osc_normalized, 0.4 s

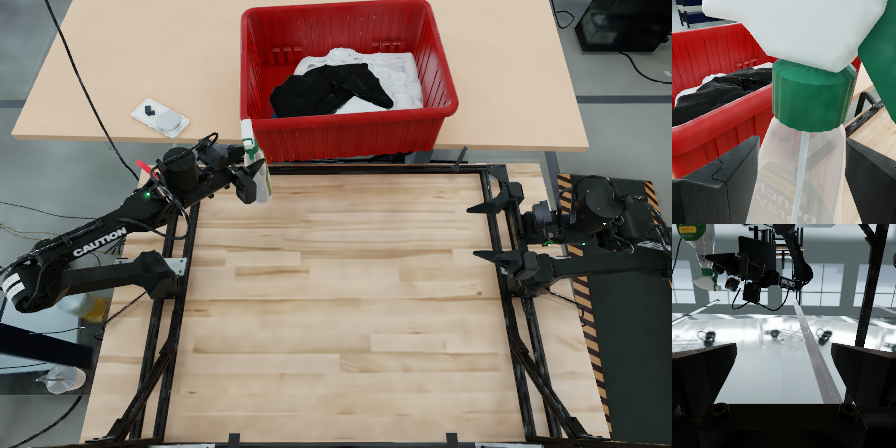R 2 -236 336, 0 100 -5, -100 0 -2, 80. L 229 207 250, 68 -69 -24, -71 -70 0, 43. Camera -297 25 1002, 43 -1 -90, -1 -100 0

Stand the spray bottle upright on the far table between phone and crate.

[0.000, 0.000, 0.000, 0.000, 0.000, 0.000, -1.00, 0.208, 0.410, 0.282, -0.004, 0.003, 0.302, 1.00]
